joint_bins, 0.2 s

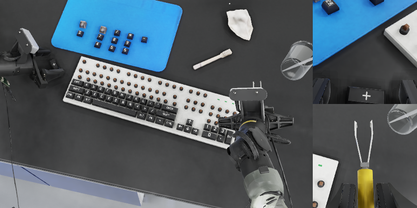R joints 20 109 -76 -45 33 39, 480 -206 117, 67 -17 -72, 13 -93 34, 13. L joints 22 140 -104 -60 58 100, 544 352 22, 52 -58 -63, -71 -70 6, 58. Camera 114 -38 990, 36 8 -93, 21 -98 0

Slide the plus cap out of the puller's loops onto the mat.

117 132 127 141 127 137 0 125 114 148 121 108 123 150
